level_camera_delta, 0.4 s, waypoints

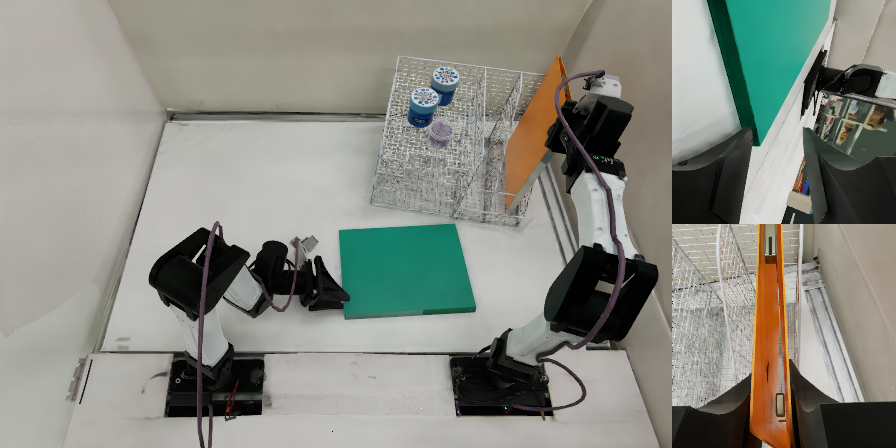R 479 681 640, 16 34 93, 98 6 -19, 14. L 4 917 337, 93 34 11, 34 -94 6, 41. Camera 953, -1 86 51, 100 1 0

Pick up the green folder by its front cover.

R499505498497500501486 L526506503501499500501
